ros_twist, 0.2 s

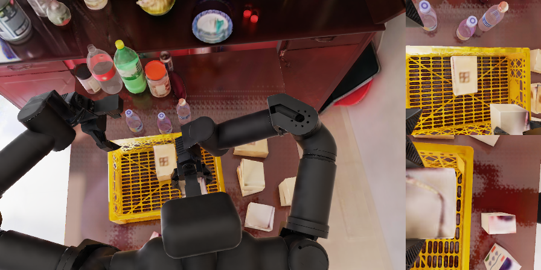R 266 11 198, -17 -2 -98, -8 100 -1, 90. L 433 238 332, 0 -34 -94, -100 0 0, 103. Camera 17 -20 1313, 37 -2 -93, -9 -100 -2

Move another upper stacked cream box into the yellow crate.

right_twist: {linear: {x: 0.010, y: 0.021, z: 0.003}, angular: {x: 0.01, y: 0.00, z: -0.15}}
right_gripper: {position: 0.084}
left_twist: {linear: {x: 0.000, y: 0.000, z: 0.000}, angular: {x: 0.00, y: 0.00, z: 0.00}}
left_gripper: {position: 0.103}
